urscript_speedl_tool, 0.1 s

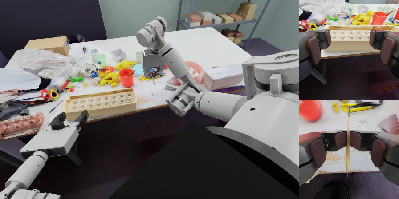R 12 652 808, -7 93 37, 98 0 19, 10. L -402 612 447, -10 42 90, 99 0 11, 102. Base. Head -42 48. Camera 804, -1 74 67, 100 1 0

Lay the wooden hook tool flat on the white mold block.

speedl(in_tool([0.041, 0.127, -0.123, 0.00, 0.00, 0.00]), a=5) # right
rq_move(230) # right
speedl(in_tool([0.000, 0.000, 0.000, 0.00, 0.00, 0.00]), a=5) # left
rq_move(0) # left
set_base([0.000, 0.000, 0.00])
set_head([0.00, 0.00])
